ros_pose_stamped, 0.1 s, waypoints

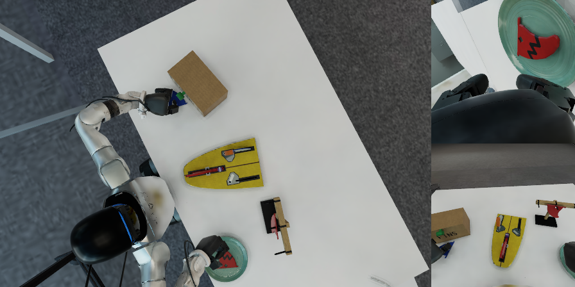R 164 -288 103, 17 -83 -52, 29 55 -78, 34, tips -24 60 122, -24 108 123, -53 48 55. L 221 342 29, 41 26 -88, 53 -85 0, 20, tips 23 68 120, 28 105 118, 58 47 55. Camera 298 64 1049, 2 4 -100, 92 -40 0
right_pose: {position: {x: 0.1636, y: -0.2876, z: 0.1035}, orientation: {x: 0.088, y: 0.868, z: -0.465, w: 0.148}}
right_gripper: {position: 0.0344}
right_thumb: {thumb_x: -0.0240, thumb_y: 0.0599, thumb_z: 0.1222}
right_index: {index_x: -0.0242, index_y: 0.1084, index_z: 0.1228}
right_middle: {middle_x: -0.0534, middle_y: 0.0476, middle_z: 0.0549}
left_pose: {position: {x: 0.2213, y: 0.3421, z: 0.0294}, orientation: {x: -0.931, y: -0.267, z: -0.240, w: 0.069}}
left_gripper: {position: 0.0201}
left_thumb: {thumb_x: 0.0232, thumb_y: 0.0683, thumb_z: 0.1200}
left_index: {index_x: 0.0280, index_y: 0.1053, index_z: 0.1178}
left_middle: {middle_x: 0.0580, middle_y: 0.0470, middle_z: 0.0554}

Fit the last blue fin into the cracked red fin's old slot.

right_pose: {position: {x: 0.1644, y: -0.2878, z: 0.1042}, orientation: {x: 0.088, y: 0.869, z: -0.464, w: 0.148}}
right_gripper: {position: 0.0399}
right_thumb: {thumb_x: -0.0238, thumb_y: 0.0610, thumb_z: 0.1221}
right_index: {index_x: -0.0239, index_y: 0.1074, index_z: 0.1227}
right_middle: {middle_x: -0.0534, middle_y: 0.0476, middle_z: 0.0548}
left_pose: {position: {x: 0.2239, y: 0.3485, z: 0.0327}, orientation: {x: -0.926, y: -0.278, z: -0.243, w: 0.073}}
left_gripper: {position: 0.0170}
left_thumb: {thumb_x: 0.0235, thumb_y: 0.0673, thumb_z: 0.1202}
left_index: {index_x: 0.0279, index_y: 0.1050, index_z: 0.1177}
